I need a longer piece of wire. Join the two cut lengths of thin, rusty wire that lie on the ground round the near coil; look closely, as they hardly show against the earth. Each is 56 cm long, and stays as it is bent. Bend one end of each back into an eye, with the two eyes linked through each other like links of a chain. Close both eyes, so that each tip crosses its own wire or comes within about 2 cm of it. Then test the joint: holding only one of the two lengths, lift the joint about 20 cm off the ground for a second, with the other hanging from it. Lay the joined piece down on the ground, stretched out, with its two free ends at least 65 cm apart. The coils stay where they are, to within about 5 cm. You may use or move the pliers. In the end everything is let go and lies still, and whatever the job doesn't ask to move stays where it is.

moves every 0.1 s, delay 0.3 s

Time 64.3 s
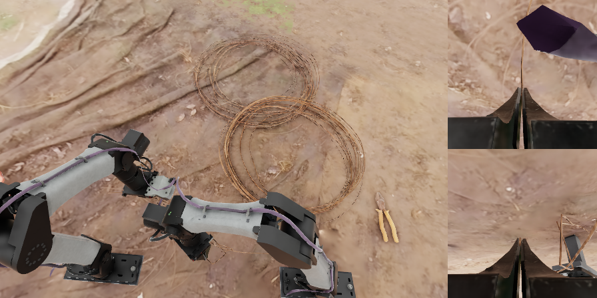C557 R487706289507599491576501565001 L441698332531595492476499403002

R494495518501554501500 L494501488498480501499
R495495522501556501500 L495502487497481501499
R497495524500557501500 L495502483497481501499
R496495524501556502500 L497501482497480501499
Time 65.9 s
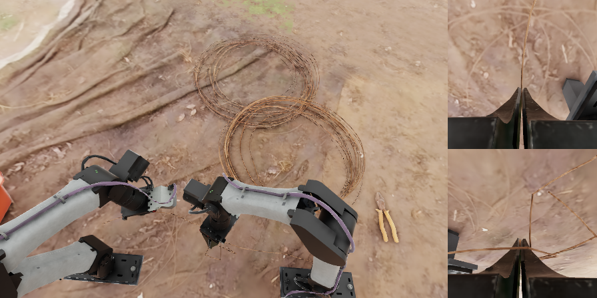C557 R496706299497599487581495442001 L443696317533594504510501400002

R493494520506516503500 L496505493498490500500
R493494520506516503500 L496505493498490500500
R493494518505514503500 L496505494498492500500
R493495515505511502500 L497504496498494501500
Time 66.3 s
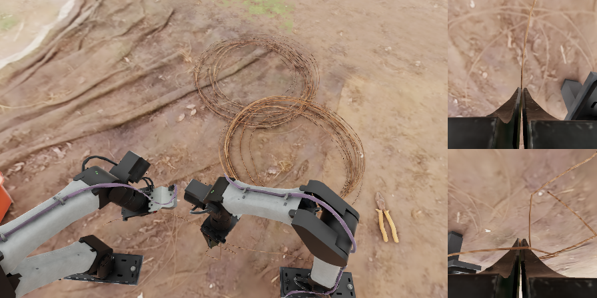C557 R496706299496599487579495439001 L443696317533594504511501401001

R493496511504508502500 L497503497498496501500
R494497507503505502500 L498502499499497501500
R495498505502503502500
R496498503
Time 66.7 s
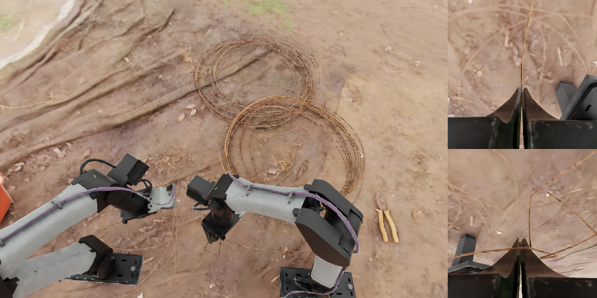C557 R496705302495599490573497431001 L443697316533594505517500401001

R497499501
R497499501
R497499500
R498499500
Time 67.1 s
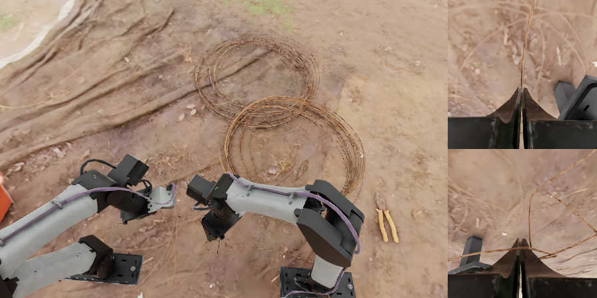C557 R496705304494600492570499429001 L442697315532595506519499402001

R498499500
R498499500
R498499500
R498499500
R498499500
R498499500
R498499500
R498499500
R498499500500499500514
R498499500500499500514
R499499500500499500511
R502500496499497499500 L502498501
R502500496499497499500 L502498501
